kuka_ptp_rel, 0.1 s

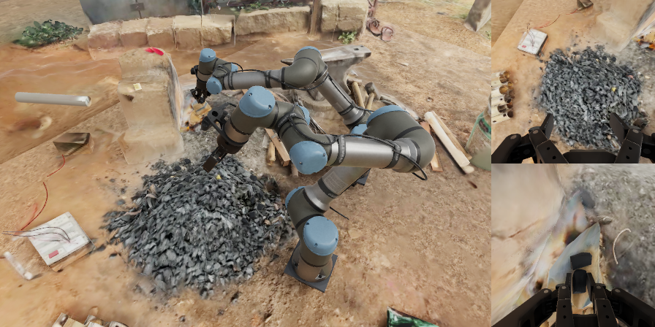R joints -77 -138 -55 -62 84 45, 880 -258 304, 29 -7 -96, -53 -84 -10, 26. L joints -46 -53 -109 -85 73 40, 373 347 598, 49 2 -87, -1 -100 -3, 88. Camera -45 898 1289, 34 -61 -71, -87 -49 0

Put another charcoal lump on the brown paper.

R: PTP_REL {A1 0.07, A2 0.55, A3 -0.22, A4 -0.26, A5 -0.02, A6 0.07}
R: GRIP(31.2)
